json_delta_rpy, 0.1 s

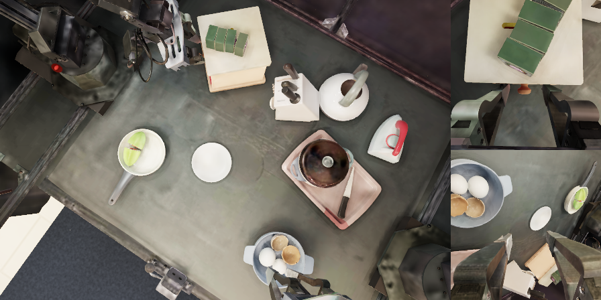R -161 -151 186, 0 57 -82, -27 79 55, 41. L 157 240 97, 29 -31 -90, -71 -70 1, 46. Camera -101 1 726, 14 9 -99, 53 -84 0

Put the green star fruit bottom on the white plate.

{"right": {"grip": 0.66}, "left": {"position": {"x": -1.5, "y": 1.7, "z": 3.9}}}
